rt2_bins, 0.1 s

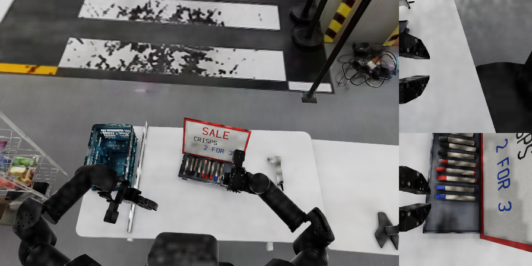R 474 -159 105, 29 14 -95, -14 -97 -19, 15. L 336 168 132, -14 -60 -79, 20 76 -61, 29. Camera 35 -28 1380, 48 0 -88, 2 -100 2

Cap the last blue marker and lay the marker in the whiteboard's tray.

0 108 122 130 133 129 140 217 128 128 128 128 128 128 176
